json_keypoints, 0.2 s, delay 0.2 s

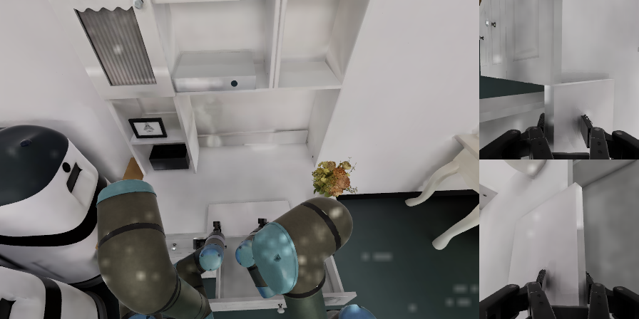R 402 -105 16, 63 -34 -70, -75 0 -67, 50. L 398 116 17, 67 1 -75, 75 0 67, 47. Camera -75 13 988, 69 -1 -72, -4 -100 -2
{"right": {"points": [326.4, -64.3, 100.5, 427.6, -104.7, 39.5, 375.8, -104.9, -6.9]}, "left": {"points": [318.3, 115.0, 106.2, 423.1, 115.8, 38.9, 373.1, 115.8, -5.6]}}

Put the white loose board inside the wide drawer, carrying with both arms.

{"right": {"points": [328.8, -63.9, 133.6, 413.0, -104.5, 57.4, 395.3, -104.6, 41.6]}, "left": {"points": [320.1, 115.2, 139.1, 408.7, 115.2, 57.5, 392.7, 115.1, 43.0]}}
